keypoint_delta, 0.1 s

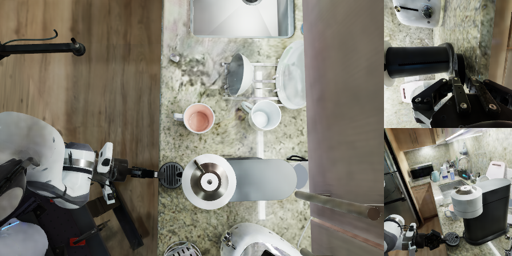R -99 1100 -25, 94 32 -13, -32 95 3, 17. Camera 1132, 1 99 12, 100 -1 0

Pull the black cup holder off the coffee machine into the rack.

R477502493498501496510471495
